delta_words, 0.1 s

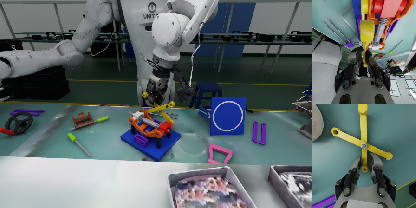R -775 379 530, -37 85 -39, -89 -21 39, 21. L -10 256 481, -23 96 15, -60 -2 -80, 6. Camera 394, 0 49 87, 100 0 0

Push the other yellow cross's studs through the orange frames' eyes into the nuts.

R tipaway 0 close 4 L right 0 close 6
